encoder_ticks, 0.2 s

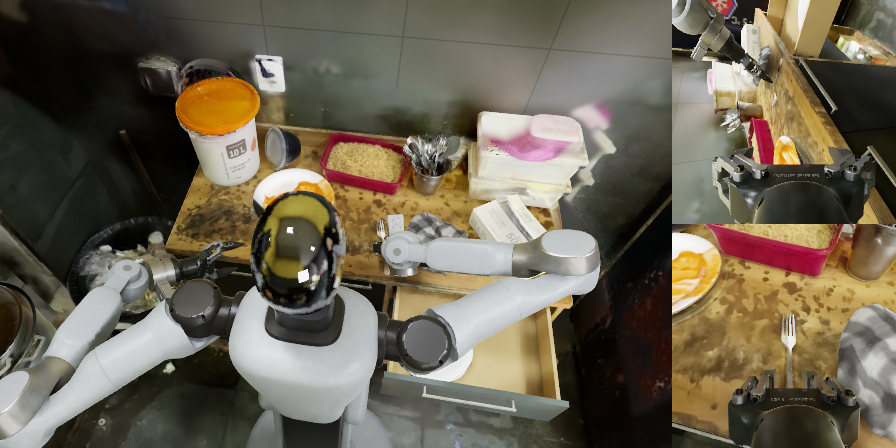R joints -142 -37 88 134 129 -7 59, 426 -133 40, 57 13 -81, 22 -98 0, 36. L joints 159 -49 -96 -134 37 -46 -4, 270 252 130, 59 -71 -38, -24 29 -93, 99. Camera -360 -113 1205, 58 10 -81, 16 -99 0
430,1629,3044,3577,3519,1971,2723,36,3857,1489,954,526,2474,1523,2000,99

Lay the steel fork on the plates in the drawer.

416,1619,3038,3558,3505,1975,2711,36,3857,1489,954,526,2474,1523,2000,100
